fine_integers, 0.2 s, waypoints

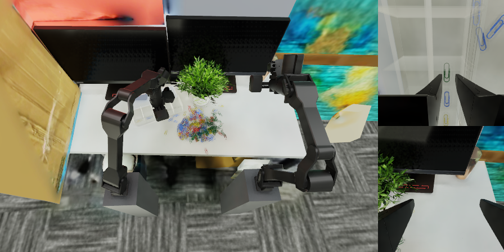R 355 -312 272, 75 -1 -67, 0 -100 2, 86. L 369 158 35, -2 1 -100, -95 -32 1, 17. Camera -172 34 890, 47 -3 -88, -3 -100 2
35543,-31181,27250,28505,116,12743,8586,36880,15755,3518,25525,-18248,-293,1716

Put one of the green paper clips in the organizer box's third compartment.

35544,-31197,27245,28498,109,12739,8584,36908,15777,4442,25528,-18205,-315,1698
